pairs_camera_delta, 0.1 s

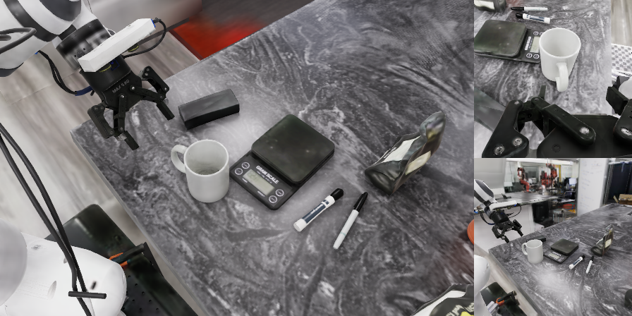R -151 -45 854, 57 78 27, -61 62 -49, 87. Camera 779, 0 -57 -82

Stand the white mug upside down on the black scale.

position x=+2 y=+1 z=+17 rotation rx=-4.3 ry=+5.0 rz=-11.3 grip=+1
